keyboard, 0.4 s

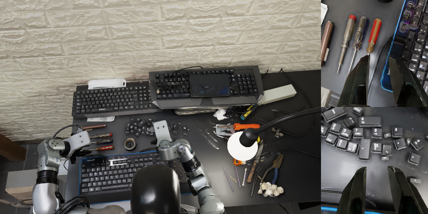R -14 970 384, -12 78 62, 98 -2 21, 24. L -293 917 320, 48 84 26, 36 8 -93, 22. Camera 1014, -2 88 48, 100 2 0

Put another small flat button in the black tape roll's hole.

R> d46 f4 w6 i1 e6 j1 L> x1
